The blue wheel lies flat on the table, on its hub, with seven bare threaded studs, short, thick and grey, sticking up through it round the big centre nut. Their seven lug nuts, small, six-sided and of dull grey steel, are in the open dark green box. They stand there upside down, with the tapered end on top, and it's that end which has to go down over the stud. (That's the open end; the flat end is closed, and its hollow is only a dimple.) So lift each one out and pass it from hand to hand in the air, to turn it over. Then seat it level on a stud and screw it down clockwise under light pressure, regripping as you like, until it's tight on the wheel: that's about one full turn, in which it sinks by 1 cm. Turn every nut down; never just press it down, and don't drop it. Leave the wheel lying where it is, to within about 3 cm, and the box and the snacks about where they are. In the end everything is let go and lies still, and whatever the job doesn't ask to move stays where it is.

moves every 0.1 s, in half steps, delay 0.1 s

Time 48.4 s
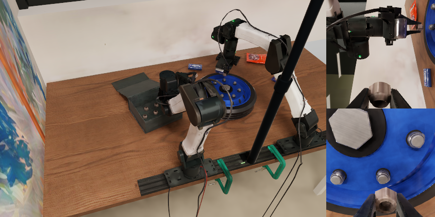C545 R581704510501600497412502547020 L536676471567503574500600496020

R510534490 L500496500500500500504
R510536490
R506532495 L500496500503500500490
R506526495
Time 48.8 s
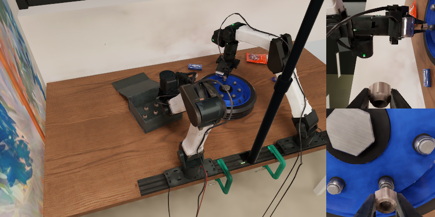C545 R582708509501600498412502547020 L536676471567503574500600496020

R506520495 L499500502500500500504
R507520493
R509520491497546498500 L499502502498500499490
R509522491497592498500
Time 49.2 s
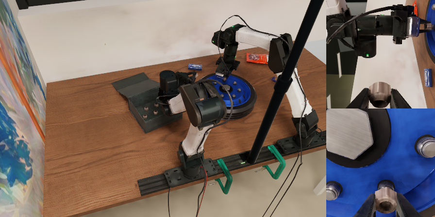C545 R582709509500600499412500548020 L536675471567502574500600497020

R509520491495630497500 L499502502500500500504
R509520491494650498500
R506520492494660498500 L499502502500500500490
R507520493494666498500
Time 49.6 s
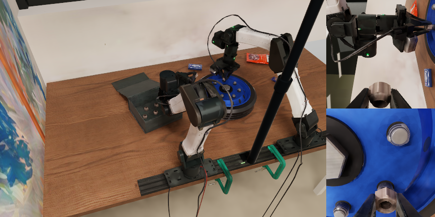C545 R582710509499600500451500587020 L536675471567502574500600497020

R507520493494668498500 L499502502500500500504
R507518493494668498500
R507518493494670498500 L500500500500500500490
R506516495494670498500 L498498499
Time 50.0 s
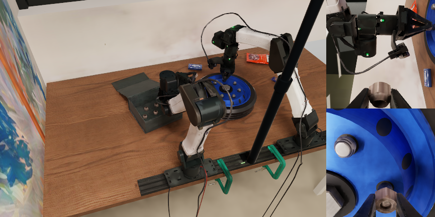C545 R581710508499600500526500596020 L536676471567502574500600497020

R505516496494670498500 L500498500500500500504
R504514498495670497500
R506514499495670497500 L500498500500500500490
R504512501497670498500
